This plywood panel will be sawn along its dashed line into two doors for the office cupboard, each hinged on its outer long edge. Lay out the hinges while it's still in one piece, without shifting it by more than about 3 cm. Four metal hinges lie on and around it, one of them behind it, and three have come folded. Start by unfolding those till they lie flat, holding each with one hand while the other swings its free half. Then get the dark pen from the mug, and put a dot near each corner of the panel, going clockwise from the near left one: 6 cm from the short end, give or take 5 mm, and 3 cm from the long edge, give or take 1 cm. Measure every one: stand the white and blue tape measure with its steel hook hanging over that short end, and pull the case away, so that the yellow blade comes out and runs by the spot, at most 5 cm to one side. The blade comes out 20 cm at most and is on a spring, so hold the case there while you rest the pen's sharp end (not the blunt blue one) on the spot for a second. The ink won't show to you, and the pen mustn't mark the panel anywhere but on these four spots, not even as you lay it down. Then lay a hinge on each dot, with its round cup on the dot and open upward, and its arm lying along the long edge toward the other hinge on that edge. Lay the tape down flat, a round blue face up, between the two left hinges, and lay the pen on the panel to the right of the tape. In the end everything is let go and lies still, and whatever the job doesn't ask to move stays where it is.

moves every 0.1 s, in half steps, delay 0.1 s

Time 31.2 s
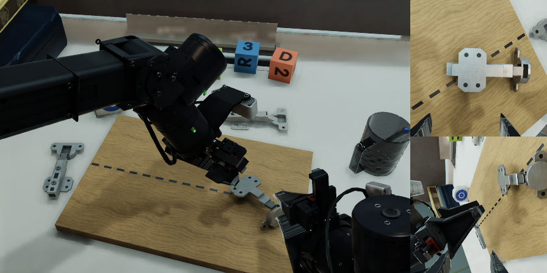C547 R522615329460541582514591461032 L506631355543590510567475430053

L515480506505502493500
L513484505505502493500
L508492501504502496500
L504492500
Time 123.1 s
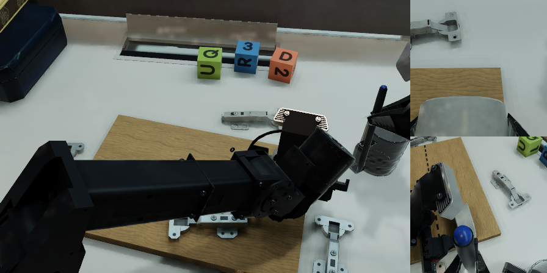C547 R557607360428555542552504585009 L534640368518559579597502476064

R493470507513496507492 L503420401505502489490
R495470507513498505492 L498426388507500487490
R496476504510498503492 L495456380505500487490
R498482504506498501492 L494476378505500487490
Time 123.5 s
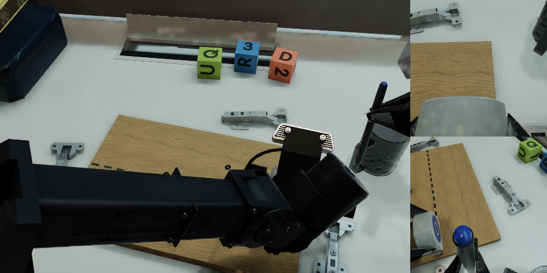C547 R556605361426552543551502586009 L531633351519559579597503475064

R498490502 L495494382505500487490
L498502390504498485490
L503504417503498488490
L506500441503498488490
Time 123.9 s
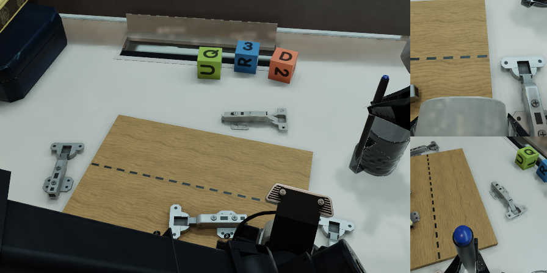C547 R556603361426550544551500586009 L527638327519559578596504474064

L509486473503498488490
L511478491505498487490
L518472496505500487490
L518472496505500487490
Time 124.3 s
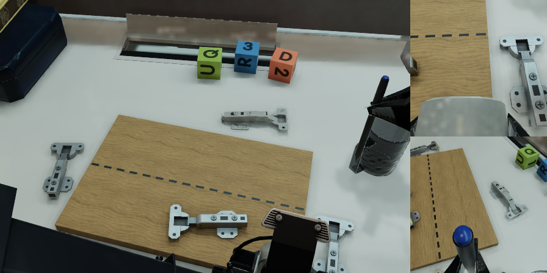C547 R556603361426550544551500586009 L525640325518559578597504475064

L518472496505500487490
L518472496505500487490
L515478494503500492490
L509486495
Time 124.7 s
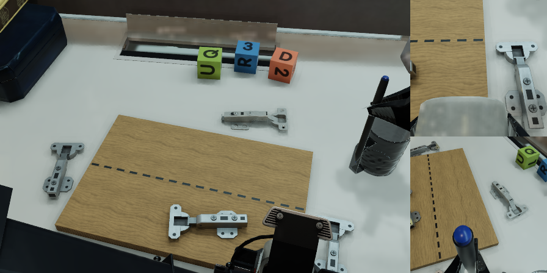C547 R556603361426550544551501586009 L527637324520557579597501475064

L504494498
hold
hold
R500496498502500500492 L500504500
R500490498 L500508502498498500490
